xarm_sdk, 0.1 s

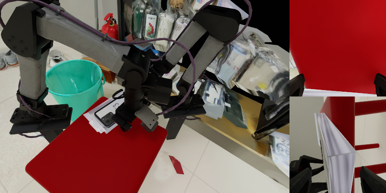R 0 -56 398, -62 74 -25, 15 -20 -97, 58. L -119 -42 397, 1 4 -100, -73 68 2, 82. Camera -415 2 861, 65 -18 -74, -18 -98 9
right.set_servo_cartesian([-0.4, -55.9, 398.1, -104.2, 0.7, 39.6])
right.set_gripper_position(553)
left.set_servo_cartesian([-119.3, -42.1, 397.2, 178.7, 2.2, -133.1])
left.set_gripper_position(775)

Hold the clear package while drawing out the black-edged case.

right.set_servo_cartesian([-0.3, -55.8, 398.2, -104.3, 0.5, 39.6])
right.set_gripper_position(550)
left.set_servo_cartesian([-108.6, -39.4, 401.0, 180.0, 1.2, -132.2])
left.set_gripper_position(769)
